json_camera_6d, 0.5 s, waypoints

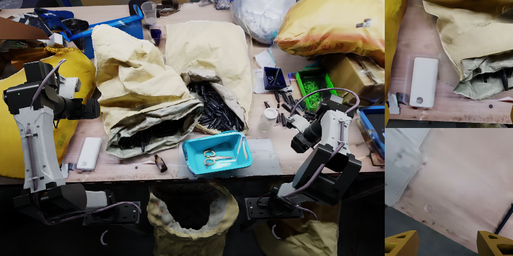R 420 62 884, -2 43 90, 80 -54 28, 44. L -373 -53 756, -1 7 100, 100 -6 1, 94. Camera 926, -2 -50 -87
{"right": {"position": [0.420, 0.062, 0.884], "rotation": [-0.603, -0.724, 0.337, 0.798, -0.536, 0.276], "gripper": 0.044}, "left": {"position": [-0.373, -0.053, 0.756], "rotation": [-0.064, -0.996, 0.069, 0.998, -0.063, 0.013], "gripper": 0.094}}

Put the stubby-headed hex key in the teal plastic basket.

{"right": {"position": [0.521, 0.063, 0.901], "rotation": [-0.328, -0.858, 0.395, 0.944, -0.285, 0.164], "gripper": 0.043}, "left": {"position": [-0.373, -0.053, 0.756], "rotation": [-0.064, -0.996, 0.068, 0.998, -0.063, 0.013], "gripper": 0.094}}
